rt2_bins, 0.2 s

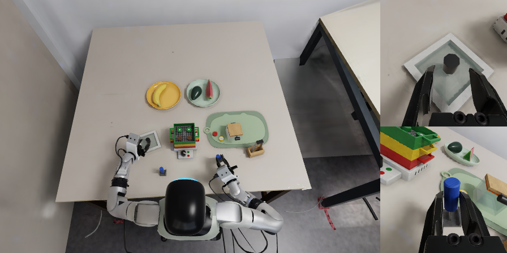R 270 -139 88, 92 37 -9, 38 -85 38, 18. L 367 224 47, 79 -35 -50, -41 -91 0, 41. Camera -99 -18 1095, 47 1 -88, 1 -100 -1

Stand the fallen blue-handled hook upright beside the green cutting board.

0 128 128 126 157 139 112 255 128 128 128 128 128 128 123
